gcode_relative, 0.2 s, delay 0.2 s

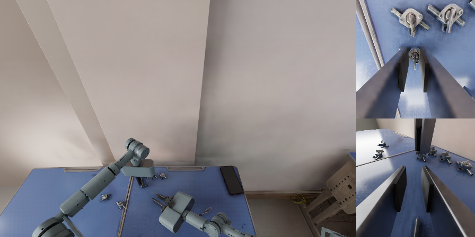R 435 111 36, 54 76 -37, 82 -58 0, 22. L 524 199 32, 0 0 -100, -7 -100 0, 16. Base. Camera 72 1 872, 75 1 -66, 0 -100 -1

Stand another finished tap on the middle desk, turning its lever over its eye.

T1 G91 G1 X0.0 Y0.0 Z0.0 A0.0 B0.0 C0.0 S21.7
T2 G91 G1 X-21.9 Y20.8 Z14.4 A-0.1 B-0.4 C-10.0 S15.9
M100 (base) 0.0 -0.1 -0.2
